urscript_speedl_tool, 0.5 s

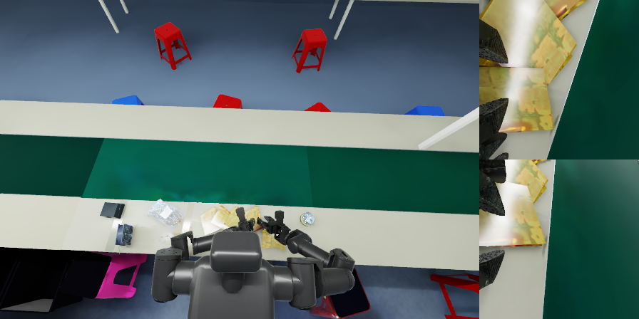R 147 1420 240, -44 72 53, 90 38 22, 47. L 51 1412 219, 8 92 39, 96 -18 24, 47. Camera 1469, 0 90 43, 100 0 0

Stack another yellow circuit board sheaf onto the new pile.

speedl(in_tool([-0.012, 0.011, 0.016, 0.02, -0.02, 0.01]), a=5) # right
rq_move(148) # right
speedl(in_tool([-0.007, -0.013, 0.014, 0.01, 0.00, -0.01]), a=5) # left
rq_move(149) # left
